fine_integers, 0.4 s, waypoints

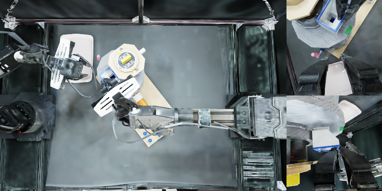R 117 124 219, 52 48 -71, -62 78 7, 3. L 161 193 199, -2 -56 -83, -95 27 -16, 24. Camera 7 6 846, 10 -2 -99, 0 -100 2
11676,12371,21901,-7539,22699,4012,276,16141,19272,19947,15741,-21941,6558,2371

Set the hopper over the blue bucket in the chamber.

11565,12467,20761,-7516,22734,3958,0,16162,19261,19964,15732,-21950,6561,2486
